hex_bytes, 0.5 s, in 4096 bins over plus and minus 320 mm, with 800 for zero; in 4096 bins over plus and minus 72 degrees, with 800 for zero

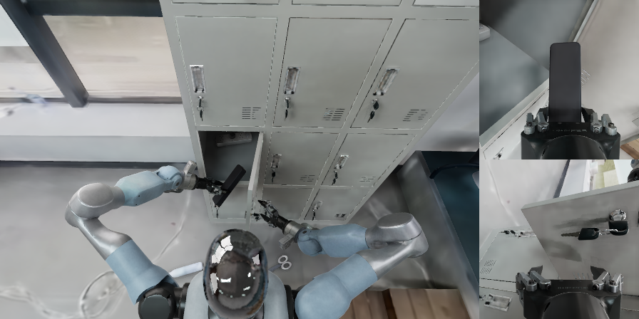R 98 1199 545, -62 39 68, -18 -92 35, 88. L -59 1151 624, 76 62 18, 47 -35 -81, 61. Camera 1778, 0 83 56, 100 0 0

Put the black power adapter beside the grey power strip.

800800800800800800230A197967D98C0896925D09
